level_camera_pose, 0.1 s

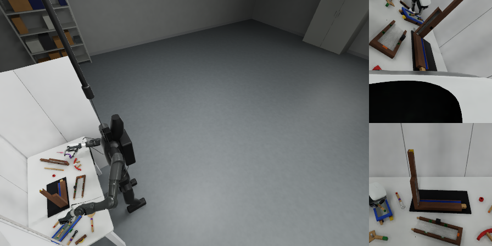R -1160 1526 1024, -2 27 -96, -67 -72 -18, 54, tips -62 114 175, -56 192 167, -41 122 106, -58 127 97, -85 124 93. L -946 1635 451, -4 92 -38, -99 1 14, 13, tips -6 136 183, -6 168 178, 5 124 115, 24 130 113, 45 130 116. Camera 1692, 0 72 70, 100 0 0
R210882506498527404433428482054t500500500i500500500m500500500r500500500l500500500 L263909363496592462401501514013t500500500i500500500m500500500r500500500l500500500

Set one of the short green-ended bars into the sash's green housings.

R210882506498527404433428482052 L263911363495593462401500514019t500501500i500499500
